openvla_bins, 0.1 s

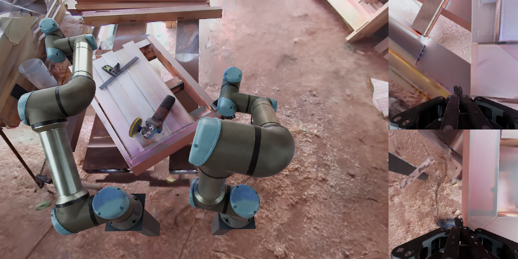R 154 -62 1145, -1 50 86, -57 -71 41, 0. L -715 -394 1313, -11 29 95, 54 82 -19, 0. Camera 1048, 1 -50 -87

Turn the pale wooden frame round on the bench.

128 127 128 128 127 127 0 127 129 127 126 128 127 1
